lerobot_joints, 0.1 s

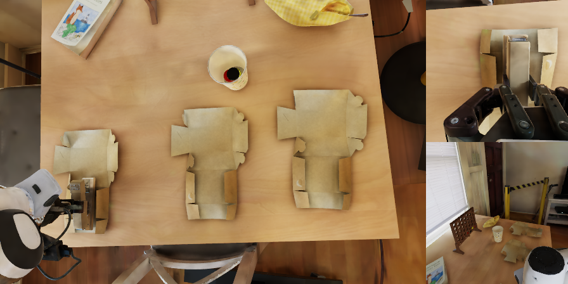R joints 48 23 -7 -131 5 152 37, 398 343 50, -2 -1 -100, -2 100 -1, 30. Camera 459 -200 848, 12 24 -96, 2 -97 -24
{"j1.pos": 48.1, "j2.pos": 22.5, "j3.pos": -7.1, "j4.pos": -131.1, "j5.pos": 5.1, "j6.pos": 152.4, "j7.pos": 36.5, "grip.pos": 34}

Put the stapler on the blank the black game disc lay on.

{"j1.pos": 47.9, "j2.pos": 24.4, "j3.pos": -6.6, "j4.pos": -130.5, "j5.pos": 5.8, "j6.pos": 154.4, "j7.pos": 36.1, "grip.pos": 0}
